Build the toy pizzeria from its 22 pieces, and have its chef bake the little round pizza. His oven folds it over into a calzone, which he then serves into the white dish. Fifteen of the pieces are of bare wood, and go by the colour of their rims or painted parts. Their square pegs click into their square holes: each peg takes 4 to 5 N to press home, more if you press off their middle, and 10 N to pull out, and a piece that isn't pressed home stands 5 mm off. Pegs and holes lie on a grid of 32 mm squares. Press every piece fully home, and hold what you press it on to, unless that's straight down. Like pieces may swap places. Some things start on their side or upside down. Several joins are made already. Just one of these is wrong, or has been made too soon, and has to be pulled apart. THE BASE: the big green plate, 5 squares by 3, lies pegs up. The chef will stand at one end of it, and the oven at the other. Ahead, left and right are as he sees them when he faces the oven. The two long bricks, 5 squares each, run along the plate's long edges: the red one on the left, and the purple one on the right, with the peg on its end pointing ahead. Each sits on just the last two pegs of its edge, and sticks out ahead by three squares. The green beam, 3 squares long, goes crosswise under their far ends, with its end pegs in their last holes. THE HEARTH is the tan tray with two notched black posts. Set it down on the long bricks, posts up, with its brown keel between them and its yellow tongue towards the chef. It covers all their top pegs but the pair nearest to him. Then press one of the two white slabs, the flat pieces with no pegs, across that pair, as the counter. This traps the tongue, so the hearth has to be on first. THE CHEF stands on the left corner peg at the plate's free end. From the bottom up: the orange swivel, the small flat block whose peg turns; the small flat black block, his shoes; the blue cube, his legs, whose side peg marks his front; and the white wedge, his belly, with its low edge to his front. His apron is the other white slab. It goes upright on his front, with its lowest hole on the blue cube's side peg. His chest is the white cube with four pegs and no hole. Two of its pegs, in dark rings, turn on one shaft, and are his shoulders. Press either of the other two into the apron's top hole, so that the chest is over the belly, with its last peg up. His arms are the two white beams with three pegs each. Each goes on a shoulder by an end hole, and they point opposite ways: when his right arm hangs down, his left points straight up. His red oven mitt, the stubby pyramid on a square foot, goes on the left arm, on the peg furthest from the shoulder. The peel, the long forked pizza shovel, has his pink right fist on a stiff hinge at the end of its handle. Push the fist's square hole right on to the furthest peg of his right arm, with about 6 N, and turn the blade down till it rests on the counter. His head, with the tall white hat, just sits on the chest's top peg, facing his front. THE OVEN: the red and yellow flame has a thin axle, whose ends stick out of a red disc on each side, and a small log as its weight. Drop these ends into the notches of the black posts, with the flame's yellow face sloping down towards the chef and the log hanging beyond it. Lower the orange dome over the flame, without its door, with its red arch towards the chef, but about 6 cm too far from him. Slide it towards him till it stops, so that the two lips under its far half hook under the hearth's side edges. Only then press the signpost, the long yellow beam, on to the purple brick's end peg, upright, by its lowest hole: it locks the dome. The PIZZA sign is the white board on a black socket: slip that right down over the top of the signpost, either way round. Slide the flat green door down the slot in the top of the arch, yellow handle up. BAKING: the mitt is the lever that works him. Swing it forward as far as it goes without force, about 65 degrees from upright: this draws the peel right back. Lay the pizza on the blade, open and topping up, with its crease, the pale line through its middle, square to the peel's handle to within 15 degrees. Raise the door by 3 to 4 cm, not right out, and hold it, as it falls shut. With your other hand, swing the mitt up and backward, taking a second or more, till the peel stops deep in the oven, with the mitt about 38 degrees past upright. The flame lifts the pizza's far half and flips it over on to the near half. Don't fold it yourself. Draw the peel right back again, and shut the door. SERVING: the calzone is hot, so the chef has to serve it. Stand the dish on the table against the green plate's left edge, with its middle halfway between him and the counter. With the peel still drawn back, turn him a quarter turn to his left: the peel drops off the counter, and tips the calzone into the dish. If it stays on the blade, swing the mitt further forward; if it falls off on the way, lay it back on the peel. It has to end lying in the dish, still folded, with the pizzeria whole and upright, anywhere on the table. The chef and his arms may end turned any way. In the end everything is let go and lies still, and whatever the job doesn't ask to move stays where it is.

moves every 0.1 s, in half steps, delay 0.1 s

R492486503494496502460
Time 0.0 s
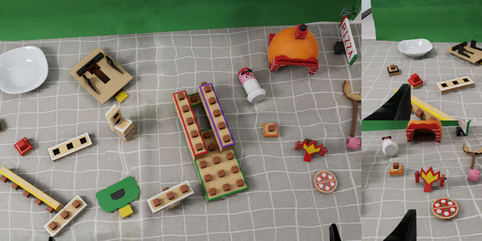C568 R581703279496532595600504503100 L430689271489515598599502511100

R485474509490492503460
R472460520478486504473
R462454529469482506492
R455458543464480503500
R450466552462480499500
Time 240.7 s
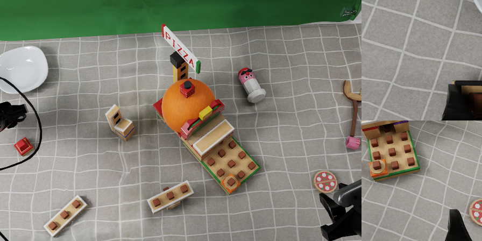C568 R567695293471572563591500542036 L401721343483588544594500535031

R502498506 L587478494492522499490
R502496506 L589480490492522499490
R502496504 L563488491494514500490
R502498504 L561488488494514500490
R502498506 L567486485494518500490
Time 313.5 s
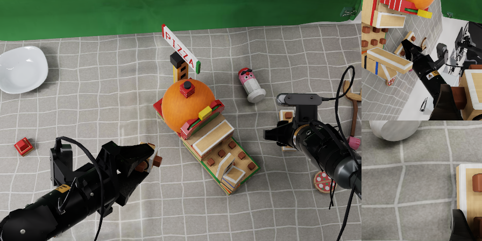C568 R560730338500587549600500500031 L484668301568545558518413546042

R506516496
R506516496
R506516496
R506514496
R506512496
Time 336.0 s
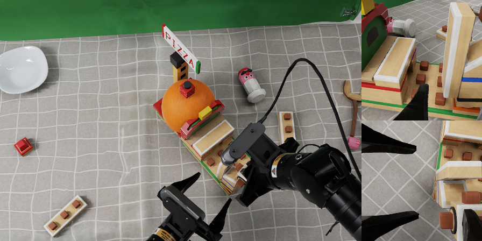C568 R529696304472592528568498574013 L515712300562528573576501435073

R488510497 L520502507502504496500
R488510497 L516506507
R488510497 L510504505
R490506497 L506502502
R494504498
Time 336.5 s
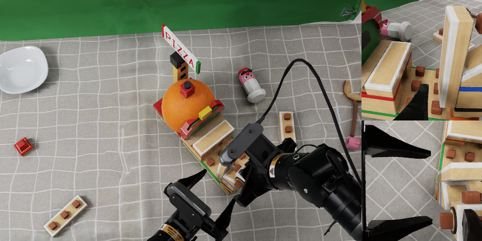C568 R528697304472592527567499574013 L518713301563527572575501434073

hold
hold
hold
hold
hold
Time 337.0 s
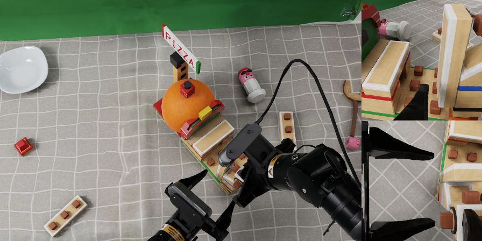C568 R528697304472592527567499574013 L518713301564527572575501433073

hold
hold
hold
hold
L507504509
L513506517
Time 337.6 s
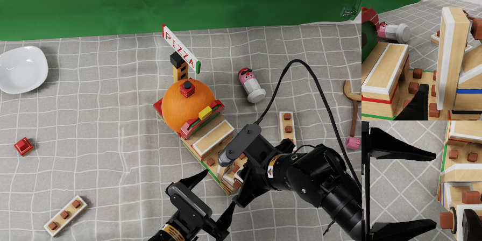C568 R528697304472592527567499574013 L519713301564526572574501433073

L515506519
L515504517
L513506515
L513506515
L513508513
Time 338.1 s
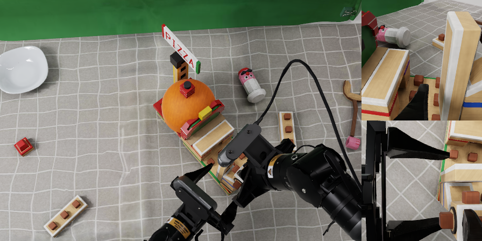C568 R528697304472592527567499574013 L521713305565524572574501433073

L511510511
L509510509
L507510509
L506508504
L504506502
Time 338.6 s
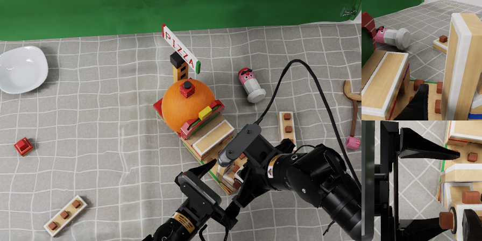C568 R528697304472592527567499574013 L523714307565525572574501433073

L502506500498500502461
L502506500498500502461
L502504500498500502476
L500504500498500500488
L500504500498498500488
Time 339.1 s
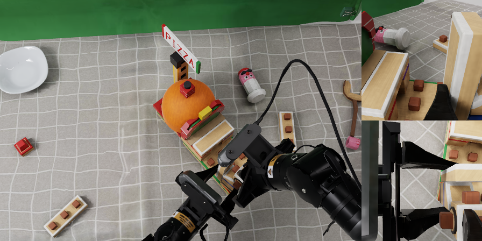C568 R528697304472592527567499574013 L523714307565525572574501433047

L500504500498498502488
hold
L500504502
L500504502
hold
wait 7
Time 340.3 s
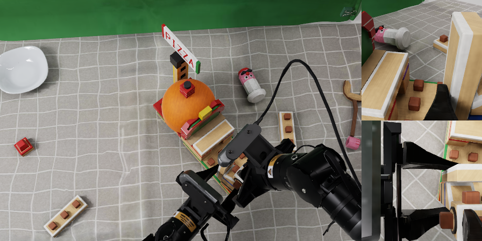C568 R528697304472592527567499574013 L524714307564525572575501434047

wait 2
R498500502
R496502504
R496502506
R493500508502500502490
R496498506
R496498506
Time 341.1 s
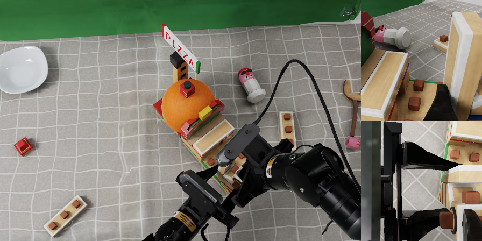C568 R527698304472592527567499574013 L524714307564525572575501434047

R498498504
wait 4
R498498504
R496498506
R494498506
R493498508
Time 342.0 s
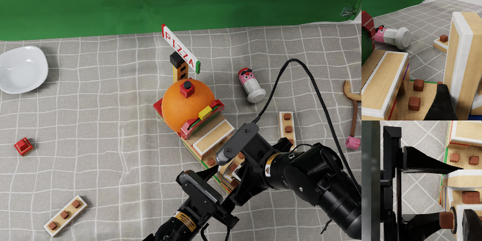C568 R527698305471592527567499574013 L524714307564525572575501434047

R493496508502498502490
R494494506
R496492506504500504490 L500502496
R496490506 L502502496500502500490
R496492506 L502502496
R496492506 L502502496
R498494504 L500502498
R498496502502498502490 L498502500
R498496502
R498496502
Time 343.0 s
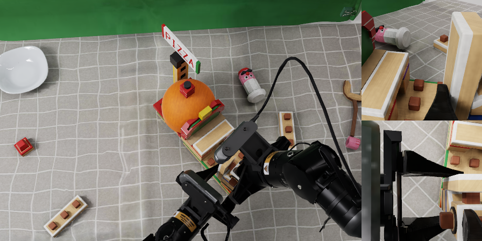C568 R526698305471592527567500574013 L524714307564525573575500434047

R498496502
R498496502
R498496502
R498496502
R498496502
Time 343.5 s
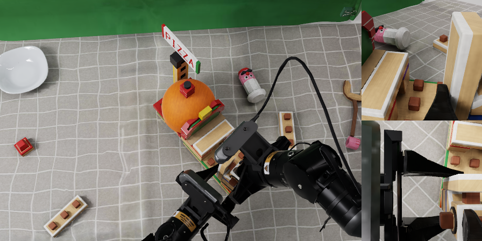C568 R526698305470592527567500574013 L524714307564525572575500433047

R498496502
R498496502
R500496502
hold
hold
hold
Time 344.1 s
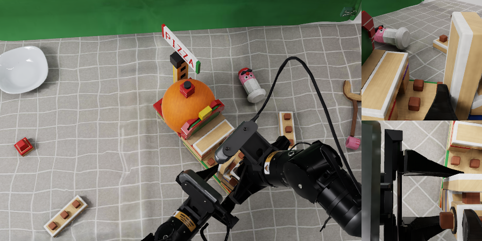C568 R526698305470592527567500575013 L524714307565525572574500433047

R496498504
R494500506
R487496511 L504500494
R479494518504500502490 L509500489500504500490
R478490520506500504490 L511500489
R478488520508502505490 L515500485502506502490
R476486524510502507490 L519500481502508504490
R474484526509502509490 L524500478502510504490
R472482526511502509490 L526500476504510504490
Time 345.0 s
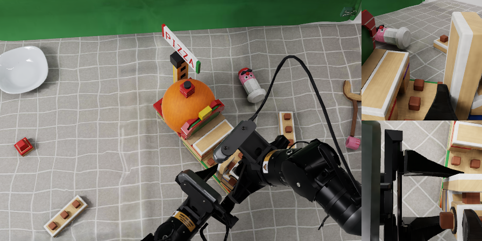C568 R526698305471592526566500575013 L523714307564525572575499434047

R472480528511502509490 L528500472504512504490
R472480528511502509490 L528500472504512504490
R472480528511502509490 L528500474504512504490
R472480528513502511490 L528500474504512504490
R472480528513502511490 L528500474504512504490
R478486522510502507490 L519500481502508504490
R483490519508502505490 L513500489502506504490
R483492517506502504490 L509500491502504502490
R487496513 L504500494502502502490
R491498509504502502490 L502500498
R494500506502502500490 L498500502500500502490
R494500506
R496500504
R498500502
R496500504
R491500507
R491500507
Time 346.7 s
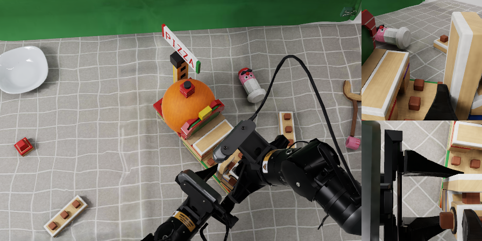C568 R526698305471592526566500575013 L523714307564525572575499434047

R493500508
R493500508
R493500508
R493500508
R493500508
R494500506
R494500506
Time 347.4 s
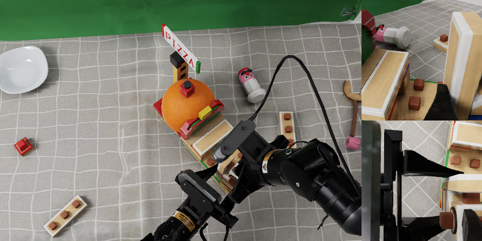C568 R526698305471592526567500575013 L523714307564525572575499434047

R494500506
R494500506
R494500506
R496500506
R496500506
R496500506
R496500506
R496498506
R496500506
R498494504502500504490
R500488502504498504490
R500490502
R500488504
R500488506
R498486506506500504490 L502500498
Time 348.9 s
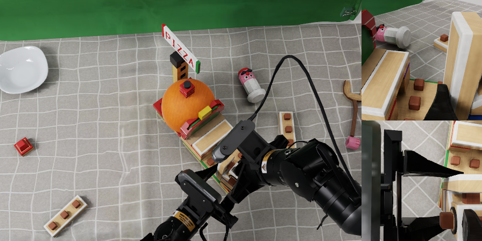C568 R526698306471592526567500575013 L523714307564525572575500434047

R498486506506500504490 L504500496
R496486506506500504490 L504500496
R496488506506500504490 L506500494502502500490
R496488506504500504490 L506500494
R496490504504500504490 L506500494
R498494502 L502500498
R500496500502498502490 L500500502500498500490
R500496500
R498496500
R498496500
R498496500
R500496500
R498496500
R498496500
R500496500
R500496500
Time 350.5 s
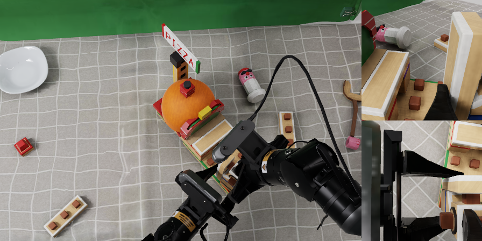C568 R526698306471592527566499575013 L523714307564526572575501434047

R500496498
R500496498
R500496498
R502496498
R493494508502502504490 L506500494500502498490
R485494515504504506490 L511500489500506500490
R483490519505504508490 L515500485500508500490
R480486521507504509490 L519500481502508500490
R478482522509504511490 L524500478502510500490
R476480524511504511490 L528500472502512502490
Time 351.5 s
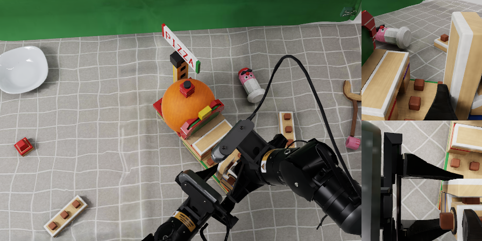C568 R525698306470591527566499575013 L523714307564526573575500434047

R476478524511504511490 L530500470504514502490
R474476528511504513490 L535500466504516502490
R474476526511504513490 L535500466504516502490
R474476526511504513490 L535500466504516502490
R478476522515504515490 L535500466504516502490
R480476521517504519490 L535500466504516502490
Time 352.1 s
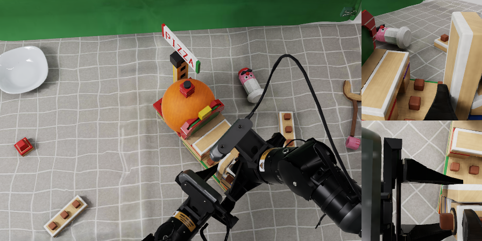C568 R524698307470591528566499575013 L523714307564526573575500434047

R480476523513504515490 L535500466504516502490
R478476522507504509490 L533500466504516502490
R478476524504504504490 L535500466504516502490
R476478524500504500490 L535500466504516502490
R483478519506502504490 L535500466506516504490
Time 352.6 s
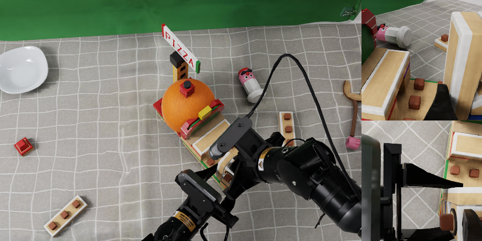C568 R523698308470591527566499575013 L523714308564525573576497435047

R487476515511502511490 L535500464508518507490
R493484508509502511490 L526500474508514507490
R498490504506502506490 L517500483506510506490
R500494502504502504490 L513500487506508504490
R504496498500502502490 L509500491504506504490
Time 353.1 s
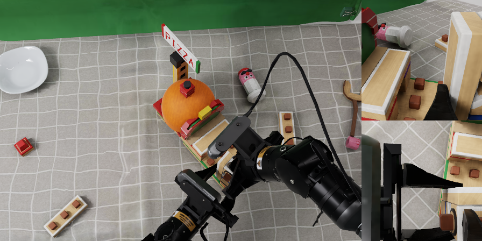C568 R523698308470591528567499575013 L523714308564525573576498435047

R506498494 L506500494504504504490
R511502491498502500490 L502500498
R511502489 L500500500504502502490
R513502489
R515502487
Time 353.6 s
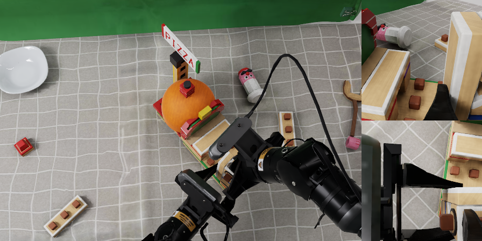C568 R524698308469590529567499574013 L523714308564525573575499434047

R511502489
R507502492
R507502492494500498490
R507502492
R509502493
R509502493
R507502492
R507502492
R507502492
R507502492
R507502492
R507502492
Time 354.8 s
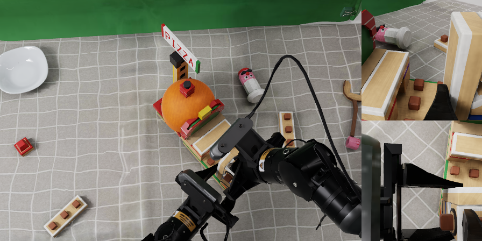C568 R524698307469590529567500574013 L523714308564525573575499434047

R507502492
R507502492
R506502494
R506502494
R504502494 L500500500500500500528
R504502494 L500500500500500500528
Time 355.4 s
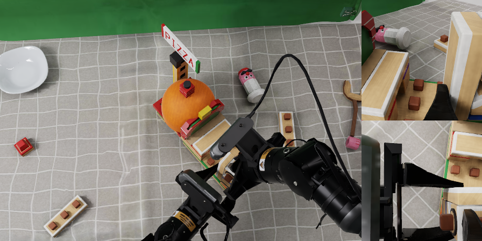C568 R524698307468591528567500574013 L523715307564526572575501433056

R507502492 L500496500498500498518
R507502492 L502482502500498494500
R507502492 L502478502501498492500
R507502492 L502478504501498492500
R507502492 L502478504501498492500
R507502492 L487472489501498492500
R507502492 L474468474501498492500
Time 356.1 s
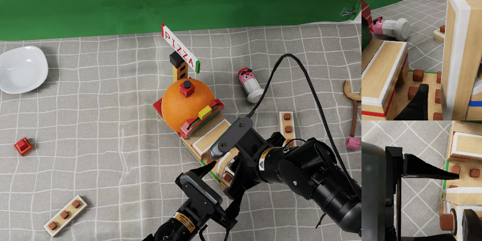C568 R524698308468591528567500574013 L522718306564529571574502433074

R507502492 L456460465499496492500
R506502494 L451448462499494490500
R502500498498508498490 L437452481491488489500
R500498502498514498490 L426462503481482491500
R500498504498514498490 L441472512480482493500
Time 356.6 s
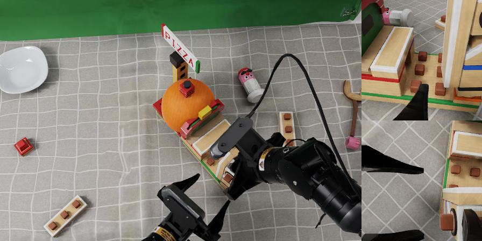C568 R524698307469591528568501573013 L512715300562533571575501434074

R502498504498522498490 L444486528475478492500
R504498504500530500490 L443494540470476494500
R504498502500524500490 L457490535479480490500
R504500502500526500490 L463486543481480491500
R504500502500530498490 L460484553479478490500
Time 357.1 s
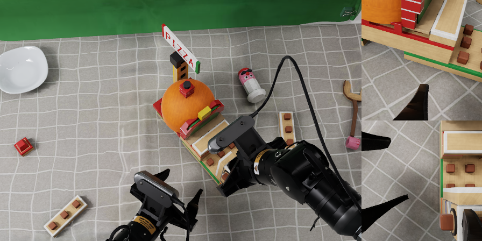C568 R524698307474591531579501562013 L499719305550550571584491447074

R504498502502526500490 L468480548483480491500
R504498502500528500490 L460482547482478493484
R506500502500528498490 L452484551480474493484
R506500502500524498490 L461480545484476493493
R506500502500526498490 L453482545482474493500
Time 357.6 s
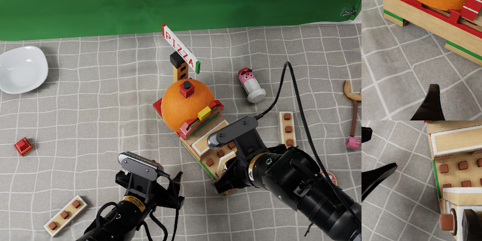C568 R524698307481591536589501546013 L488722314538562569591485462058

R506500504500530498490 L445484544480472493500
R506500502500526498490 L449484538484474493500
R506500502500528498490 L443484536484474495500
R506500502500528498490 L437484536482472495500
R506500502500526498490 L446482532484476495500
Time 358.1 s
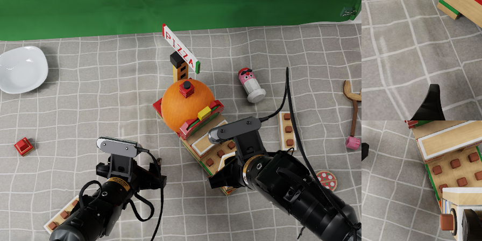C568 R524698308488592538596501529013 L476723319527572564596483479058

R506500502502526498490 L440482530484472495500
R506500502502528498490 L432482529484470495500
R506500502500526498490 L442480524486472495500
R506500502500522498490 L434480521486470495500
R506500502500518498490 L428478519486468497500
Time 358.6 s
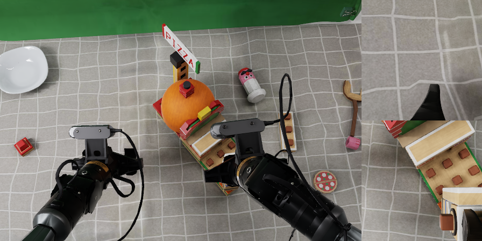C568 R524698308494592540599501513013 L464724322516581557598483496058

R506500502502514498490 L437478517488472497500
R504500502502510498490 L433476513488470497500
R504498502 L425474511488468497500
R504500502 L435474509490470497500
R502500504 L431472505490468499500
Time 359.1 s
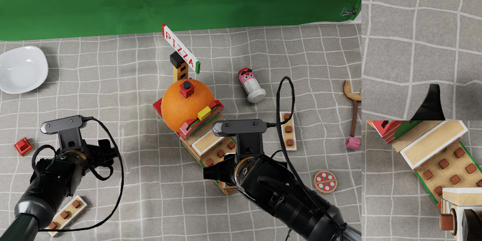C568 R524698308496592540600501506013 L447724323504588547597486519058

R502498504 L426472501488466499500
R502498502 L436472501490470499500
R504500502 L430472503490468499500
R504500502 L425472505490466499500
R502498502 L435472505492470499500
